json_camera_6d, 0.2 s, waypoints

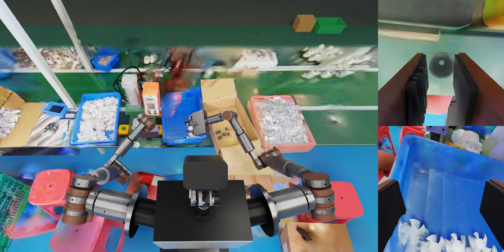R -14 8 1326, -81 24 53, -11 -96 27, 58. L -267 84 1421, -1 46 89, 100 -5 3, 19. Camera 1273, 1 -55 -84
{"right": {"position": [-0.014, 0.008, 1.326], "rotation": [-0.574, -0.160, -0.803, -0.107, -0.958, 0.267], "gripper": 0.058}, "left": {"position": [-0.267, 0.084, 1.421], "rotation": [-0.057, -0.887, 0.459, 0.998, -0.047, 0.033], "gripper": 0.019}}

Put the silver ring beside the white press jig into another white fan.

{"right": {"position": [-0.014, 0.008, 1.326], "rotation": [-0.574, -0.160, -0.803, -0.107, -0.958, 0.267], "gripper": 0.057}, "left": {"position": [-0.307, 0.097, 1.396], "rotation": [-0.228, -0.866, 0.444, 0.973, -0.190, 0.127], "gripper": 0.012}}
